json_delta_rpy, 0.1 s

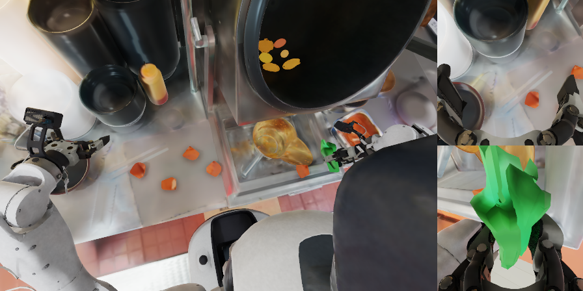R 254 -351 70, 4 46 -89, -14 -88 -46, 42. L 456 444 271, 75 -32 -58, -37 -93 3, 121. Camera 180 163 870, 26 -12 -96, -22 -97 6

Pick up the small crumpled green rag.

{"right": {"position": {"x": -0.9, "y": 2.7, "z": -2.3}, "rotation": {"roll": 0.4, "pitch": 0.2, "yaw": 0.3}, "grip": 0.30}}
